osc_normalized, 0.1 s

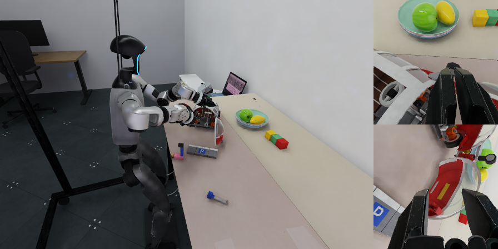R 284 -132 139, 60 48 -64, 60 27 76, 31. L 399 -39 172, 88 2 -48, 4 -100 4, 4. Camera 69 -845 587, 20 83 -53, 97 -23 0

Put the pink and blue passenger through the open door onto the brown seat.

[-0.037, -0.006, 0.002, -0.099, 0.021, 0.052, 0.23, 0.000, 0.000, 0.000, 0.000, 0.000, 0.000, 0.90]
